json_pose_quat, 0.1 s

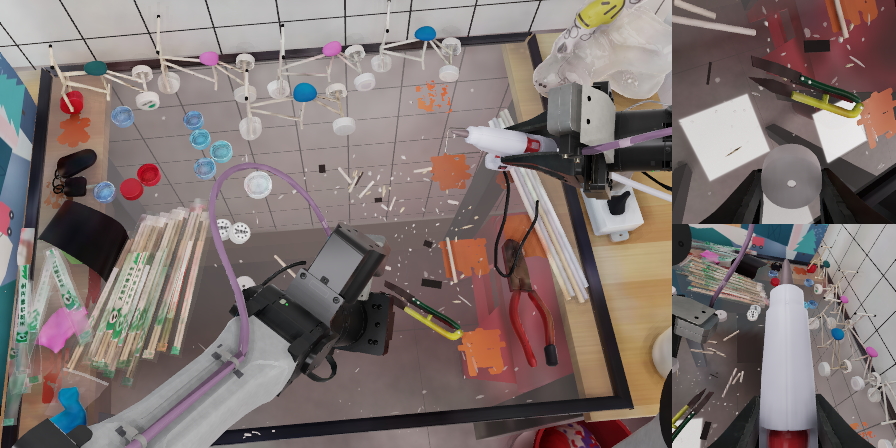R 357 -180 281, 27 87 -42, 95 -16 28, 24. L 239 -35 83, 18 -46 -87, -31 -87 39, 28. Camera 56 28 853, 38 -3 -93, -8 -100 0
{"right": {"position": [0.357, -0.180, 0.281], "rotation": [0.249, -0.593, -0.600, -0.476], "gripper": 0.024}, "left": {"position": [0.239, -0.035, 0.083], "rotation": [0.222, 0.958, -0.133, 0.124], "gripper": 0.028}}

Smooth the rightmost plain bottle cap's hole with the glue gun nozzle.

{"right": {"rotation": [0.249, -0.594, -0.600, -0.475], "gripper": 0.009}, "left": {"position": [0.260, -0.062, 0.114], "rotation": [0.310, 0.936, -0.100, 0.135], "gripper": 0.022}}
